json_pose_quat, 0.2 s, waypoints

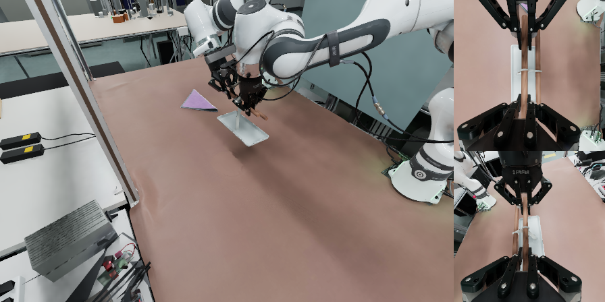R 499 -65 281, -15 54 -83, 98 -1 -18, 15. L 497 70 279, -20 -14 -97, -98 -1 20, 15. Camera 930 623 726, -38 -63 -68, -86 51 0
{"right": {"position": [0.499, -0.065, 0.281], "rotation": [0.261, -0.698, -0.652, -0.138], "gripper": 0.015}, "left": {"position": [0.497, 0.070, 0.279], "rotation": [0.121, 0.712, -0.692, -0.024], "gripper": 0.015}}

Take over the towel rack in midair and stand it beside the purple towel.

{"right": {"position": [0.498, -0.067, 0.280], "rotation": [0.261, -0.698, -0.653, -0.135], "gripper": 0.000}, "left": {"position": [0.497, 0.070, 0.280], "rotation": [0.121, 0.712, -0.691, -0.023], "gripper": 0.055}}
